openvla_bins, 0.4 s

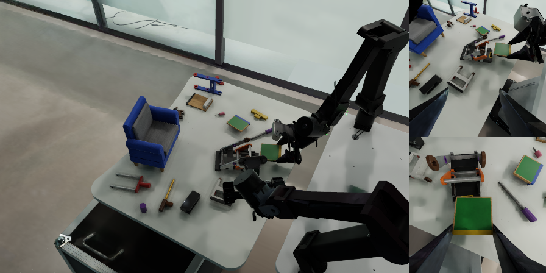R 253 55 1254, -59 46 66, 15 -74 65, 70. L 130 142 1069, -7 -14 99, 99 -8 6, 93. Camera 1024, 0 -66 -75

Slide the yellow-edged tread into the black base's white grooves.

119 137 130 128 127 127 79 128 128 128 128 128 128 255
